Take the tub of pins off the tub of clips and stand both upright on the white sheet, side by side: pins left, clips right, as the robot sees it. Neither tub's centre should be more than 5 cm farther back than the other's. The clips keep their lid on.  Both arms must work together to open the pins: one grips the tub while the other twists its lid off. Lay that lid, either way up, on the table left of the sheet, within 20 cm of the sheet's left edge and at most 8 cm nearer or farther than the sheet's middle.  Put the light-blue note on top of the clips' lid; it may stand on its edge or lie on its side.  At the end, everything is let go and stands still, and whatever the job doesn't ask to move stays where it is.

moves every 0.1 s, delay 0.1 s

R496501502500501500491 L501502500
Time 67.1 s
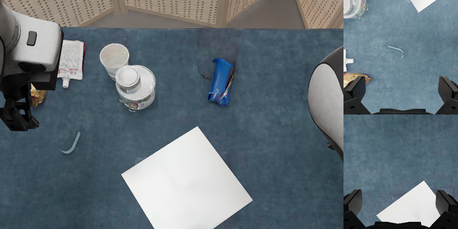C567 R569654311499600499492499400084e561567195 L443651319501600502497502400085e437567200

R491503504500502500491 L502503499500500498500
R479507511500504500493 L505508498500500495500
R471510516500506500500 L507511497499501493500
R480506511500504500500 L504508498500501496500
R482505510500504500500 L505507499500501496500
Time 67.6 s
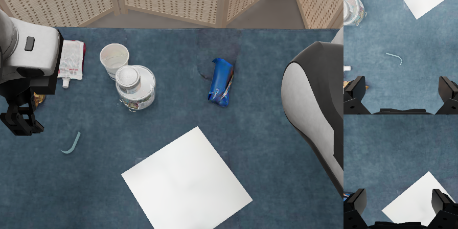C567 R559657315499600499486499401076e561565200 L445654318508600501497501400085e436567200

R477506512500506500500 L507509498500501494500
R469510516500506499500 L507513496499501493500
R468511517500506499500 L506513497499501494500
R472508516500507500500 L507511498499501494500
R472508514500506500500 L507511499500500493500
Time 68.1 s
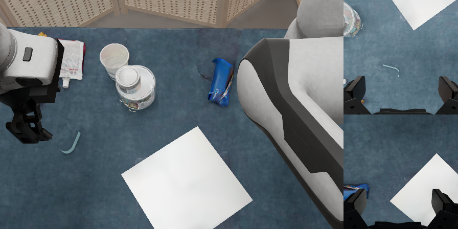C567 R546661322500600499474499403076e559562209 L448660316518598499495500400085e434567201

R470509515500506500500 L506512498500500493500
R470509516500507500500 L507513497499501493500
R471509516500506500500 L508512498499501494500
R471509516500506500500 L507511499500501494500
R470509515500507500500 L507511498500501493500
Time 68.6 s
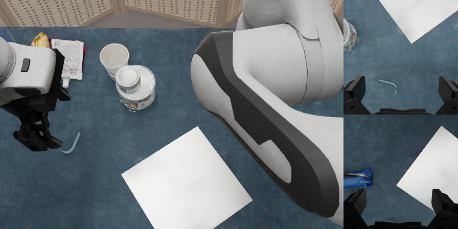C567 R531665329500600499463499407076e557560222 L451665315529596498494500400085e431566203

R470509515500506500500 L506512497499501493500
R471509515500506500500 L507512498499501494500
R472510516500507500500 L508512499500500494500
R472509516500506499500 L507511498500500494500
R471509516501506499500 L506512497500501493500
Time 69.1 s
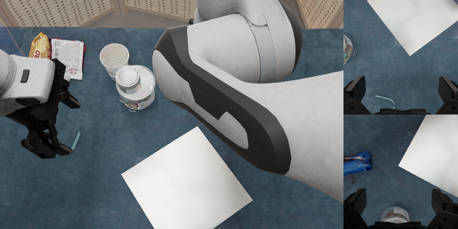C567 R515670337499600499452499412076e555560235 L455671313540592497494499400085e429565206

R471509516501506499500 L507512498499501493500
R471509515500506500500 L507512499499501494500
R471509515500506500500 L506512498499501494500
R471509517500506500500 L507511498500500493500
R471509515500506499500 L506511498500500493500
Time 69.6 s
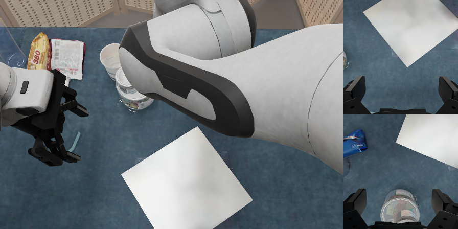C567 R498675345499600500441499419076e553564251 L458678311551586495492499400085e426564212

R471510515500506499500 L507512498500501494500
R471509516500507499500 L507512498499501494500
R472508515500506499500 L507512498499501494500
R472511515500506499500 L506512498500501493500
R475513514500506499500 L506511499500500493500
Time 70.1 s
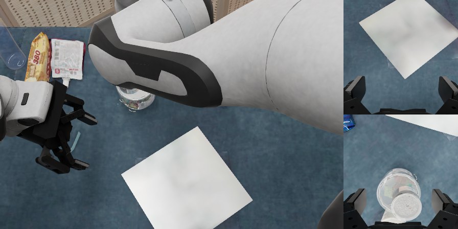C567 R485679352500600500433500426076e550568263 L462683309560580493490498400085e425562217

R477514512500506500500 L506511498500500494500e504496517
R487508508500504500500 L504507499e506497512
R492507507500502499500 L503505500500500498500
R492509505500503499500 L502504500499500497500
R489512505 L503506499499501497500
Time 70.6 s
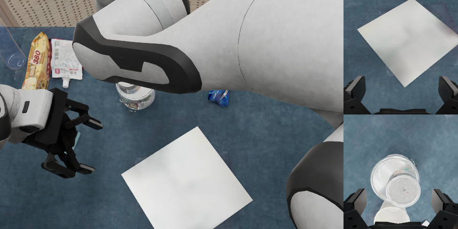C567 R477685356500600499427500431076e547573271 L464686308565575492490498400085e426561223

R492510505501502500500 L502505500500501498500
R495505505 L503503501500500498500
R496505503500502500500 L501502500
R495506503 L501504499500500498500
R496507503 L502503500
